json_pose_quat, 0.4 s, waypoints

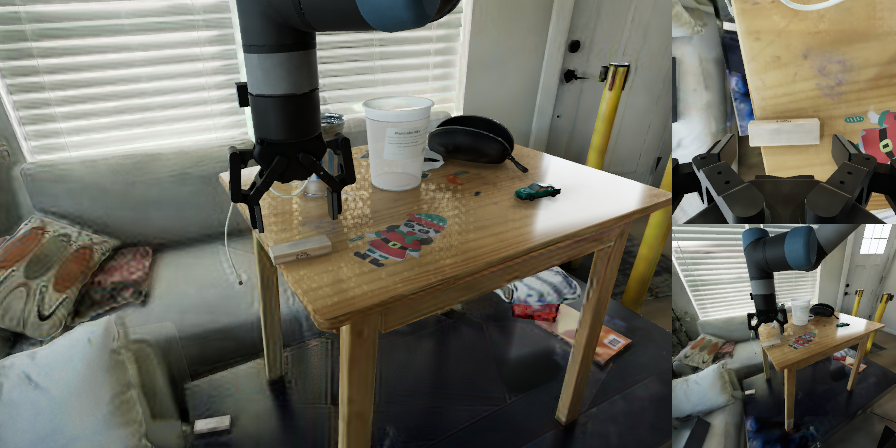R 551 362 50, 0 0 -100, -35 -94 0, 85. Camera 154 596 280, 71 -53 -46, -61 -79 -4
{"arm": {"position": [0.551, 0.362, 0.050], "rotation": [0.001, 0.984, -0.179, -0.001], "gripper": 0.085}}

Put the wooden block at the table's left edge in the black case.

{"arm": {"position": [0.550, 0.362, 0.012], "rotation": [0.002, 0.987, -0.159, -0.002]}}
